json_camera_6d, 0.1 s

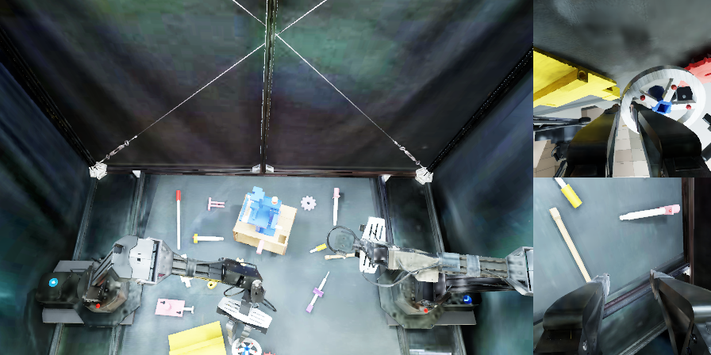R 277 176 1122, -16 -8 98, 19 -98 -5, 39. L -89 469 1072, -23 91 35, 93 31 -20, 9. Camera 1231, 3 -45 -89
{"right": {"position": [0.277, 0.176, 1.122], "rotation": [-0.969, -0.180, -0.168, 0.190, -0.981, -0.048], "gripper": 0.039}, "left": {"position": [-0.089, 0.469, 1.072], "rotation": [0.296, -0.281, 0.913, 0.928, 0.313, -0.205], "gripper": 0.009}}

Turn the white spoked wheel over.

{"right": {"position": [0.231, 0.140, 1.107], "rotation": [-0.957, -0.026, -0.289, 0.154, -0.890, -0.428], "gripper": 0.040}, "left": {"position": [-0.090, 0.466, 1.038], "rotation": [0.011, -0.064, 0.998, 0.995, 0.102, -0.004], "gripper": 0.000}}
